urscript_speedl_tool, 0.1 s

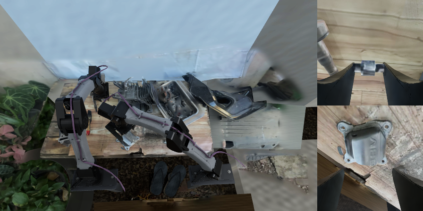R -170 838 321, -18 98 12, 64 3 77, 75. L -342 888 565, -2 94 33, 99 -3 14, 43. Camera 925, 0 86 51, 100 0 0

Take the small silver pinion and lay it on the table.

speedl(in_tool([0.002, -0.005, 0.029, -0.02, -0.05, 0.02]), a=5) # right
rq_move(33) # right
speedl(in_tool([-0.002, -0.002, 0.021, 0.02, -0.02, 0.06]), a=5) # left
rq_move(169) # left
